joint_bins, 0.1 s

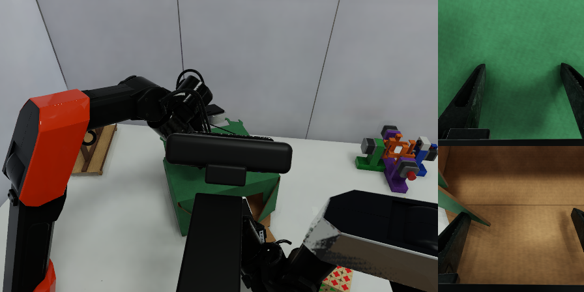R joints 68 111 -31 -47 -37 20, 239 -10 33, 80 39 -46, 44 -90 0, 94. L joints -38 112 -106 50 -1 4, 342 66 137, 36 -32 -87, -66 -75 0, 69. Camera -154 -37 593, 77 10 -63, 13 -99 0

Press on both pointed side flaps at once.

127 127 141 116 128 128 254 128 128 128 128 128 128 189
